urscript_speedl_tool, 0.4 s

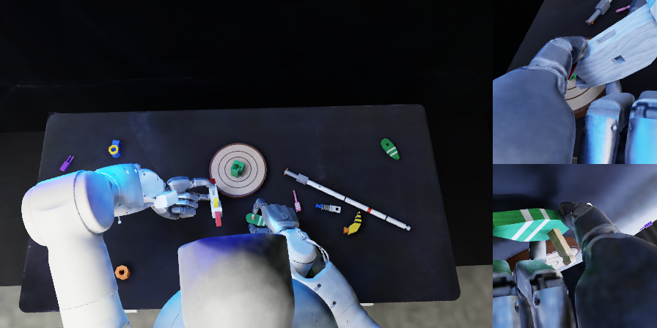R 12 1210 302, -47 87 17, -31 1 -95, 27, tips -46 -76 201, -45 -114 201, -26 -75 100, -5 -78 94, 13 -85 83. L -101 1118 357, 98 10 15, -4 93 -37, 33, tips -44 76 196, -46 121 198, -25 76 99, -4 79 94, 15 84 84. Camera 1231, -1 93 36, 100 1 0

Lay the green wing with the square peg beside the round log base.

speedl(in_tool([0.005, 0.000, 0.009, 0.00, 0.00, 0.00]), a=5) # right
rq_move(255) # right
set_thumb([0.000, 0.000, 0.000]) # right
set_index([0.000, 0.000, 0.000]) # right
set_middle([0.000, 0.000, 0.000]) # right
set_ring([0.000, 0.000, 0.000]) # right
set_little([0.000, 0.000, 0.000]) # right
speedl(in_tool([0.000, 0.000, 0.000, 0.00, 0.00, 0.00]), a=5) # left
rq_move(255) # left
set_thumb([0.000, 0.000, 0.000]) # left
set_index([0.000, 0.000, 0.000]) # left
set_middle([0.000, 0.000, 0.000]) # left
set_ring([0.000, 0.000, 0.000]) # left
set_little([0.000, 0.000, 0.000]) # left
